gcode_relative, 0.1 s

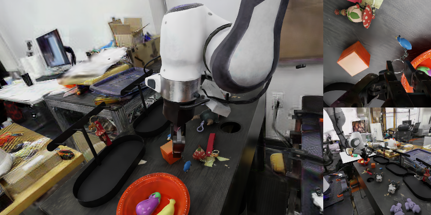R 480 213 100, 21 9 -97, -47 88 -2, 23. Camera 243 539 449, 54 -70 -46, -84 -50 -22

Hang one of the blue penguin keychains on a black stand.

G91 G1 X11.0 Y8.8 Z8.8 A0.8 B-2.0 C0.2 S0.0
